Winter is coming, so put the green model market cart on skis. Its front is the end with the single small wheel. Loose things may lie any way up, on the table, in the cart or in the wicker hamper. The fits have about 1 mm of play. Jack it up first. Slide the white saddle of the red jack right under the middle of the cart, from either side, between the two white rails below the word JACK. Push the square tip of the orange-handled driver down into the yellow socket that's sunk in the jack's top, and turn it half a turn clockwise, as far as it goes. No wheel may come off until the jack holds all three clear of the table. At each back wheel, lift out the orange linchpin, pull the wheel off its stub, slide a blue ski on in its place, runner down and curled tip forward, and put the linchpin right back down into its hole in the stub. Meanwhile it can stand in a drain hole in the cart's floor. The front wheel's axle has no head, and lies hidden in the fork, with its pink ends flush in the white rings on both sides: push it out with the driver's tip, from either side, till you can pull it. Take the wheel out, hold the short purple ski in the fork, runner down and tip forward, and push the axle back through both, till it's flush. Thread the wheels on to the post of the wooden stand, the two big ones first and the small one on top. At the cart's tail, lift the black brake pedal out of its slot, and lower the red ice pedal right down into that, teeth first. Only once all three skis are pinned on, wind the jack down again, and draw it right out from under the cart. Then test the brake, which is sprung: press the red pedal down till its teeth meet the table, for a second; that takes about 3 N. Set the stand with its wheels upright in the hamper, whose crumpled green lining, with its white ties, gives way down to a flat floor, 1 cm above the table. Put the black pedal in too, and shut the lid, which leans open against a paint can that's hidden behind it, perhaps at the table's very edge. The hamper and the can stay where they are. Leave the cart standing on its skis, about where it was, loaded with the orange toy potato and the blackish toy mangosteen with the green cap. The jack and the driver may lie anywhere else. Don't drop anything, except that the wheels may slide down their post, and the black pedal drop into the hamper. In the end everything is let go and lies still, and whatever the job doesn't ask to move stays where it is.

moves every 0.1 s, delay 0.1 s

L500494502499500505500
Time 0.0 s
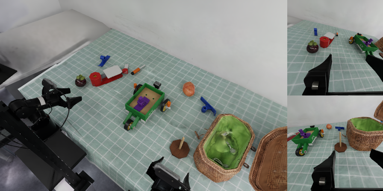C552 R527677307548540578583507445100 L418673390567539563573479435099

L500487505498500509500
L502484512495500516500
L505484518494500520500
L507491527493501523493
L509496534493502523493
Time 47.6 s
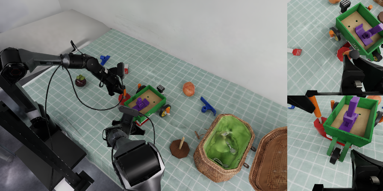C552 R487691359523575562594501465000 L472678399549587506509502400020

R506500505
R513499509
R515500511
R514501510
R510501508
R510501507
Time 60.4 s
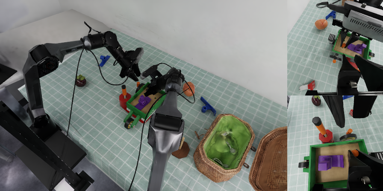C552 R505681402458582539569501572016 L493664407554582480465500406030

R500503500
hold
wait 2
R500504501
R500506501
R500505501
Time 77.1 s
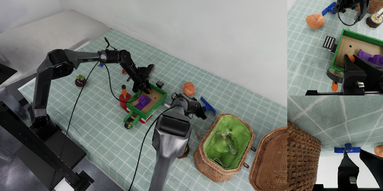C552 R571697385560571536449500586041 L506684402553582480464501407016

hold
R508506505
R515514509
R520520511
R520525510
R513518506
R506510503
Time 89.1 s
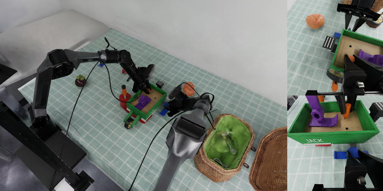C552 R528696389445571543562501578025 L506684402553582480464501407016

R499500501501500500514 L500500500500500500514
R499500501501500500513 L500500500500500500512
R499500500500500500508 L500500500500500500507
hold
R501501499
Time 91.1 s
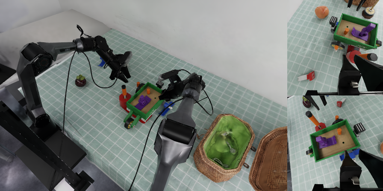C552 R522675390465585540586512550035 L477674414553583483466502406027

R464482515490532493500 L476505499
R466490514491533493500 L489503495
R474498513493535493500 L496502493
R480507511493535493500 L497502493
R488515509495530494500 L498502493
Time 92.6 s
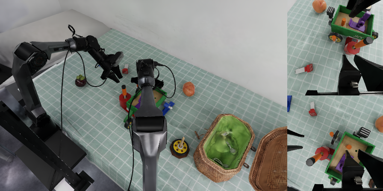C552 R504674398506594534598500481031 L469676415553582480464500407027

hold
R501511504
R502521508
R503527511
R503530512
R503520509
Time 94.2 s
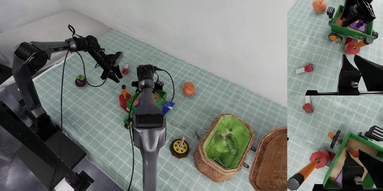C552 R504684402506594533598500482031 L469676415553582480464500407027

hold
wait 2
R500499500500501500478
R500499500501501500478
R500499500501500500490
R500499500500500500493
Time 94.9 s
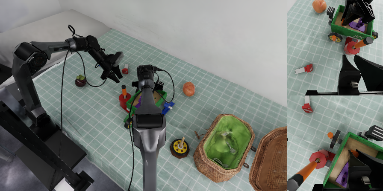C552 R504684402506594534598500481017 L469676415553582480464500407027

R500499500500500500493
R500499500500500500493
R498490500
R497481499500498500490
R500471498
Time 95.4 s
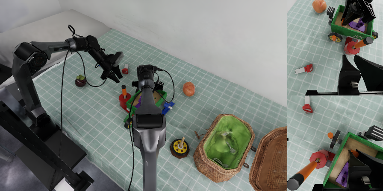C552 R504683402507594534598500481017 L469676415553582480464500407027

R503464496501499501490
R517457486503500502490
R530454477505501503490
R546473468503502503490
R555494464501503502490
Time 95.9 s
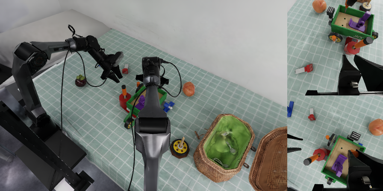C552 R512668398506592538598501480017 L469676415553582480464500407027

R551523469499502503490
R544542475498502503490
R526544485499501503490
R513538492
R504521499
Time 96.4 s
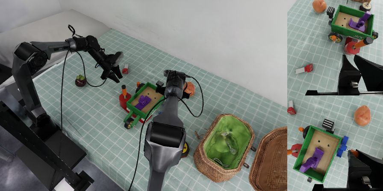C552 R532678385506594535597503475016 L469676415553582480464500407027

R499510502
R498504502
R498504501
R498504501
R498503501
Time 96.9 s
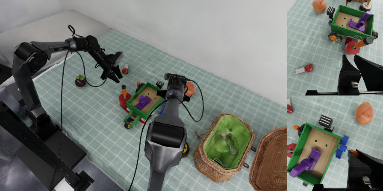C552 R532681385506593536597503476016 L469676415553582480464500407027

R498503501
R498503500
R499503500
R500502500
hold
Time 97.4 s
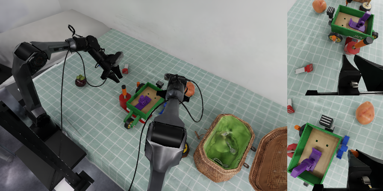C552 R532681385505593537597505476016 L469676415553582480464500407027

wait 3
R500501500
R500503500
R500505500
R500507500
R500505500
R500503500
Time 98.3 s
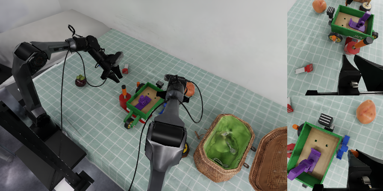C552 R532683385505593536597505476016 L469676415553582480464500407027

hold
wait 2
R500502499
R500503500
R500504500
R500504500
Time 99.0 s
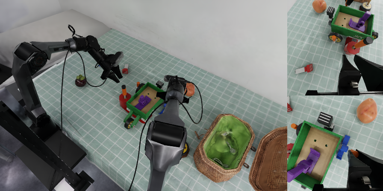C552 R532684385504593536597505476016 L469676415553582480464500407027

R500504500
R500504500
R500504500
R500504500
R500506500
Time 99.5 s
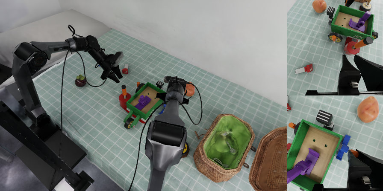C552 R532686385505593536597505476016 L469676415553582480464500407027

R500508500
R500507500
R500504501
hold
hold
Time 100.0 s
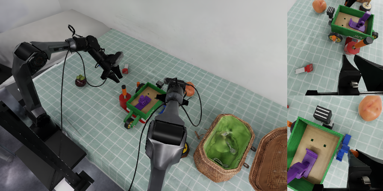C552 R532688385504593536597505476016 L469676415553582480464500407027

hold
hold
R500502500
R500506500
R500505500
R500504500
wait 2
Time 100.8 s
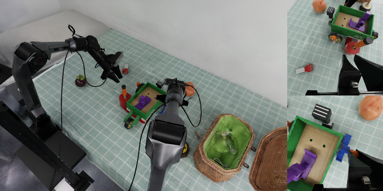C552 R532689385505593537597505476016 L469676415553582480464500407027

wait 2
R500501500500500500514 L494492509499490502500
R500501500500500500513 L489485518498480504500
R500501500500500500508 L477483540497463505505
L468486561499452506505
L462493574502450505506
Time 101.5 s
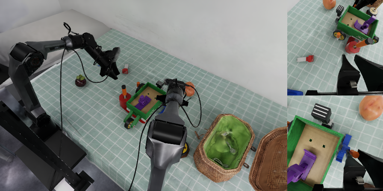C552 R532690385505593537597505476028 L464672420553584489488495401031

L459499579504453504500
R500491496 L457506578505458504506
R500483493 L457511577505461505500
R500478491 L457520575504461505500
R499475489 L456524573503461504500
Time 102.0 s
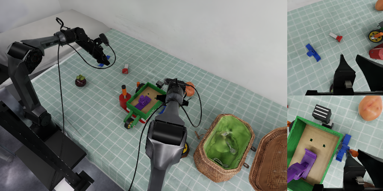C552 R532688384505593537597505476028 L448674449542588522549498413039

R499482492 L459528571503458501500
R499488495 L461530569504455499500
R500493497 L473528556504463497500
R500494498 L483524545505471496500
R500494498 L493513528505485497500
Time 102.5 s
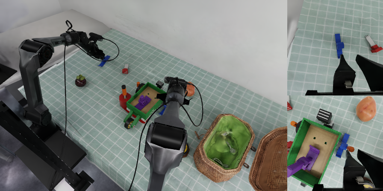C552 R532684383504593537597505476028 L433688473522589540588500453039

R500494498 L498503517505493499500
R500494499 L499497511504498500500
R500496500 L500495509504500500500
R500497501 L500496509503500500500
R501499501 L500496508503500500500
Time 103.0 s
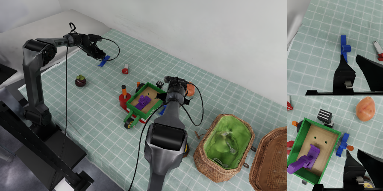C552 R531683382504593536597505476028 L432691477519588544592499462039

R500499500 L500497507
R500500500 L499499504
L499500502
hold
hold
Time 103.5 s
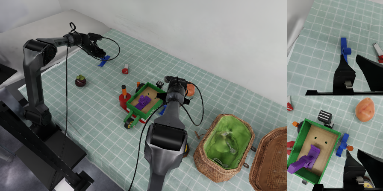C552 R532682382504593537597505476028 L432690479519587546592500461039

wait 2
L504510505
L508519510
L509525514
L509526514
L506516509
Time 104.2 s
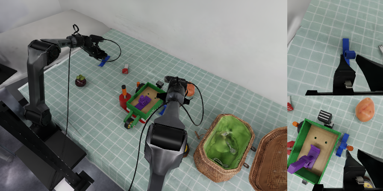C552 R532682382504593537597505476028 L433696482519587546593500462039

L505506504
L504500501
L504497500
L503498500
L503499499
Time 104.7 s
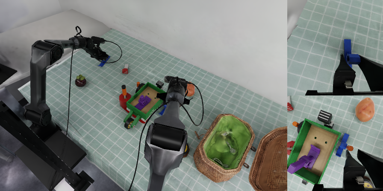C552 R532682382504593537597505476028 L434699484519587546593500462039

L503499499
L503499499
L502499499
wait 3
L500499500500501500477
L500500500500501501477
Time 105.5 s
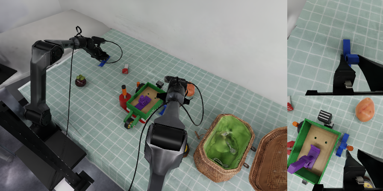C552 R532682382504593537597505476028 L434699484519587546593500462034

L500499500500501501488
L500500500500500500492
L500500500500500500492
L500500499500500500492
L499490499
L499479499
L499476494498491500490
L498476490497483499490
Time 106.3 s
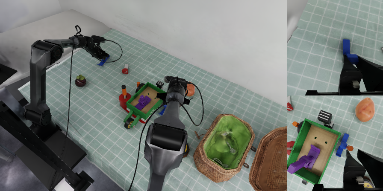C552 R532682382504593537597505476028 L434696484518587546593500462025

L496483484497474498490
L494489479497470499490
L492496473497466500490
L491502468497465501490
L489507469498464501490
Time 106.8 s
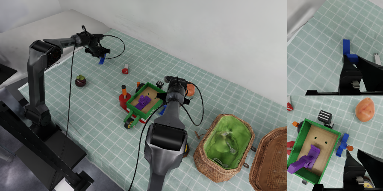C552 R532682382504593537597505476028 L434690477502588547600499497025

L488510472500463501490
L490515481502471501490
L492521489502480501490
L493524495501490501490
L494526496499495502490
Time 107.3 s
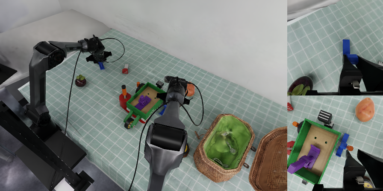C552 R532682382504593537597505476028 L432693469483587547593498536025

L496518498
L498511498
L498506498
L498505498
L498505498
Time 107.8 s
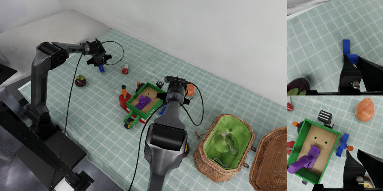C552 R532682382504593537597505476028 L431698469481587546592499539025

L497505498
L498505498
L499503499
hold
hold
hold
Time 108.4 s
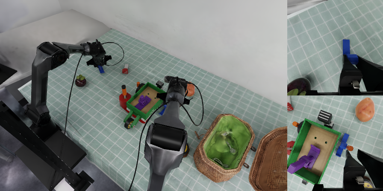C552 R532682382504593537597505476028 L431699468481587545592500539025

hold
R511500492 L500500500500500500514
R521500484 L500500500500500500513
R528500479 L500500500500500500508
R530499479
R519498487
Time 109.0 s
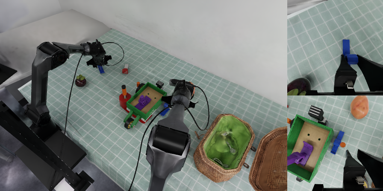C552 R538683377504593536597505476028 L431699468481587545592501539036

R509498495
R502498500 L501489493
L503478486
L508469481497508502500
L512465478494516503500
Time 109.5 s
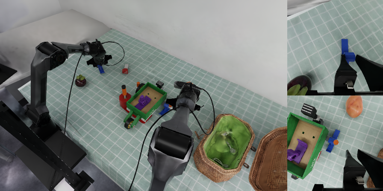C552 R541683375504593536597505476028 L432696467482587547593500537036

L517469476491530503500
L523472476490540503500
L529475474491548501500
L533477472493551499500
L541477469496552496500
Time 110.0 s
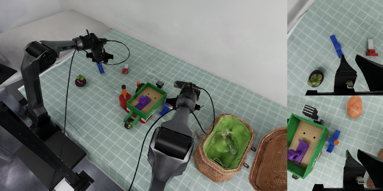C552 R541682375504593537597505477028 L441684457499591540599506489036

L547476466497552493500
L550478463498552491494
L553480459498552489494
L555485456498554489495
L555488454498556488500
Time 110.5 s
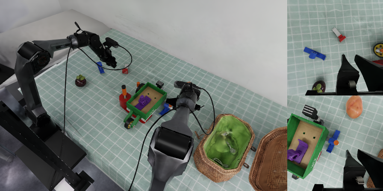C552 R541682375504593537597505476028 L459677443532592523566495425031

L551495454499559487500
L546501455499561487500
L540505459502560485500
L537505464505558482500
L530506472505546483500
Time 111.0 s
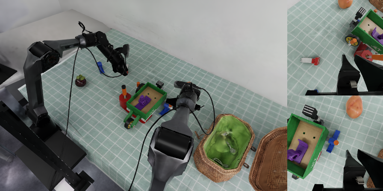C552 R541682375504593537597505476028 L478678428551585486489491401029

L524507478505535484500
L515502486502519490500
L509498492500509494500
L505494495498503496500
L504494496498502497500
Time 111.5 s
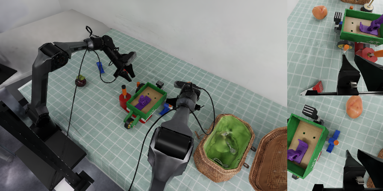C552 R541682375504593537597505476028 L484682422554579471452501412029

L504494496498501497500
L503495496498501498500
L502496497
L502497498
L501498499
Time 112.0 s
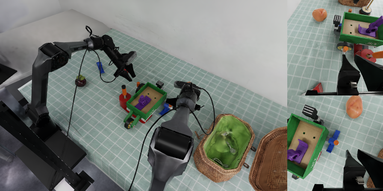C552 R541682375504593537597505476028 L485681421555578470452500412029

hold
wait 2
L507508498499499501500
L515516496499499503500
L519522494498499504500
L521524494498498504500
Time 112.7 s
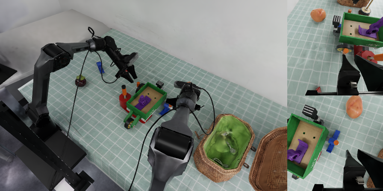C552 R541682375504593537597505476028 L488683419554577467450498413029

L513516498500498503500
L506509502501498502500
L501503505
L500502506
L499503505
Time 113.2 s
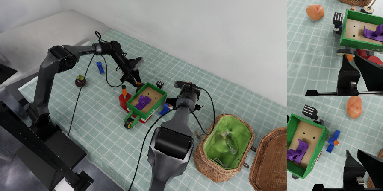C552 R541682375504593537597505476028 L492687417553578465451495413029

L499503505
L499502504
L499502503
L499502503
L500501502
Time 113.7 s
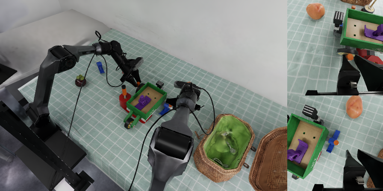C552 R541682375504593537597505476028 L492688418552579467451495413029

hold
hold
hold
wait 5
L500500499499500500479
L500500499499500500479
